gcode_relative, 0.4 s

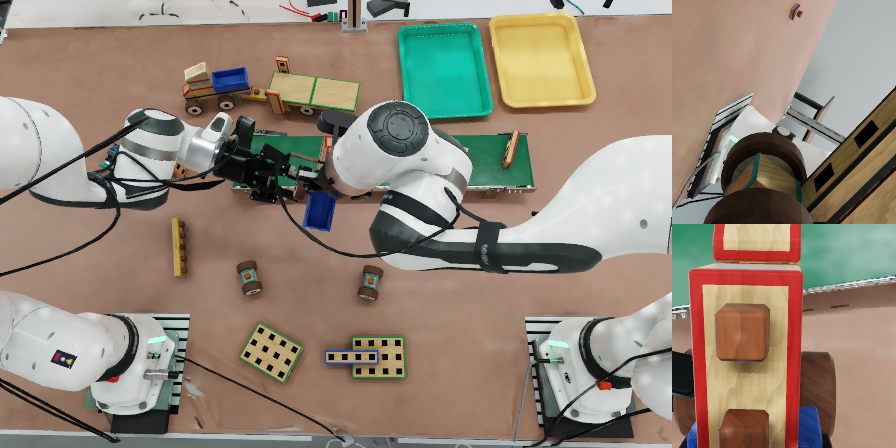R 285 61 298, 18 31 -93, -11 -94 -34, 53. L 312 118 254, -29 -93 -23, 40 -34 85, 52. Camera -22 4 1024, 31 4 -95, 1 -100 -4

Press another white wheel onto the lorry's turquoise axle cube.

T1 G91 G1 X0.1 Y0.2 Z0.2 A0.0 B0.0 C0.0 S12.2
T2 G91 G1 X-0.2 Y-0.8 Z0.5 A0.0 B0.0 C0.0 S12.0
